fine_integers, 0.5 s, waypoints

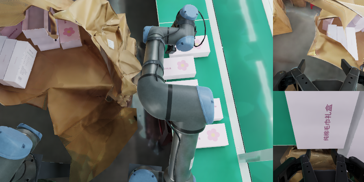R 705 -368 54, -5 26 -97, -98 -17 0, 53. L 372 540 426, 48 3 -87, 3 -100 -2, 87. Camera 55 -333 1228, 31 9 -95, 10 -99 -6
70474,-36820,5448,-22660,19031,3060,5299,37180,54003,42637,-30142,-296,-7795,8719

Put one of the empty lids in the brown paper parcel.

70471,-36203,10510,-22648,19006,3002,5301,37180,54001,42645,-30141,-296,-7796,8723
